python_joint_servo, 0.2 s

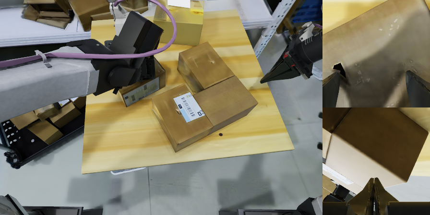R joints -10 114 95 -72 -30 25, 355 -274 121, 8 50 -86, -56 -69 -45, 0. L joints -39 106 75 -21 -32 -33, 397 82 99, 75 8 -66, 10 -99 -1, 63. Camera 57 -1 548, 44 1 -90, 1 -100 0
right.servo_j([-0.180, 1.988, 1.667, -1.265, -0.528, 0.435])
right.gripper.move(0.000)
left.servo_j([-0.685, 1.843, 1.309, -0.361, -0.563, -0.579])
left.gripper.move(0.063)

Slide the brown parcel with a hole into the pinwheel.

right.servo_j([-0.180, 1.988, 1.665, -1.264, -0.528, 0.435])
left.servo_j([-0.768, 1.835, 1.218, -0.360, -0.461, -0.560])
left.gripper.move(0.064)
